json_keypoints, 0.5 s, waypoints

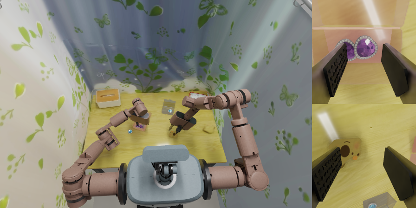R 393 -114 98, -2 37 -93, 29 89 35, 52. L 476 128 32, -1 0 -100, -38 -92 1, 42. Camera -145 39 1278, 55 -3 -84, -5 -100 0
{"right": {"points": [396.3, -158.3, 209.7, 383.0, -145.8, 85.7, 404.0, -81.6, 111.0]}, "left": {"points": [477.1, 128.1, 151.8, 464.4, 98.9, 32.0, 488.4, 156.4, 31.7]}}

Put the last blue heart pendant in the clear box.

{"right": {"points": [396.3, -158.3, 209.7, 382.9, -145.7, 85.7, 403.9, -81.5, 111.0]}, "left": {"points": [454.3, 177.9, 194.6, 441.8, 143.0, 74.9, 465.0, 211.6, 74.4]}}
